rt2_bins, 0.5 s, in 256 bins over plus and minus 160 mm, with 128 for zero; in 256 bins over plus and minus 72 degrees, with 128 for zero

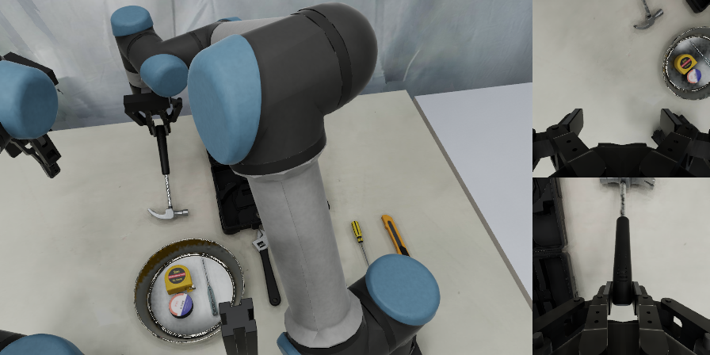R 547 78 151, -1 1 -100, 6 100 1, 22. L 328 272 336, -3 1 -100, -68 -73 1, 85. Camera -200 -3 883, 59 -15 -80, -23 -97 1

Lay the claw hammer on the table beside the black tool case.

0 152 127 66 128 128 128 255 128 128 128 128 128 128 0
